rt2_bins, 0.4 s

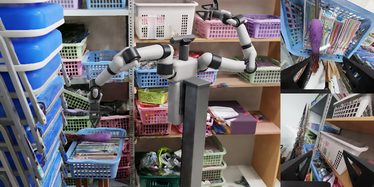R 103 -193 914, 88 43 20, 36 -88 31, 89. L 212 531 274, -4 9 -100, -93 37 7, 89. Base. Camera -1285 1225 1061, 77 -53 -34, -57 -82 0

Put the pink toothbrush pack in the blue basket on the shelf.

0 128 128 128 128 128 128 2 67 141 114 139 121 110 4 128 128 128
